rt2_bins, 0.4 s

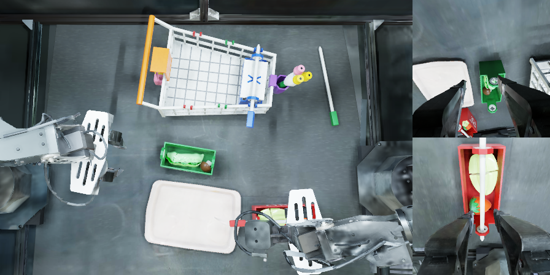R -84 -191 122, 0 0 -100, 100 5 0, 23. L 54 175 141, -3 -21 -98, 99 -17 1, 40. Camera 0 1 862, 14 -1 -99, 0 -100 1

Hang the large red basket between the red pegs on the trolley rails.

0 128 128 119 130 127 128 157 128 128 128 128 128 128 88
